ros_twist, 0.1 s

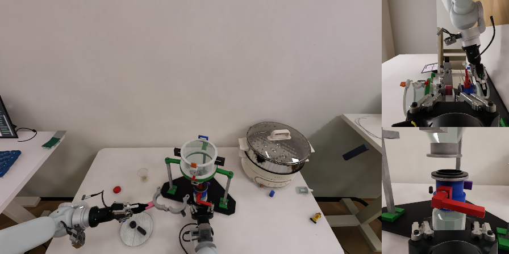R 535 -38 37, 96 5 -29, 6 -100 0, 63. L 416 169 177, 21 -98 1, 1 -1 -100, 14. Camera 100 -9 833, 76 2 -65, 2 -100 -1

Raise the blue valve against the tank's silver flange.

right_twist: {linear: {x: 0.023, y: 0.006, z: -0.003}, angular: {x: 0.02, y: 0.02, z: -0.17}}
right_gripper: {position: 0.022}
left_twist: {linear: {x: 0.000, y: 0.000, z: 0.000}, angular: {x: 0.00, y: 0.00, z: 0.00}}
left_gripper: {position: 0.000}
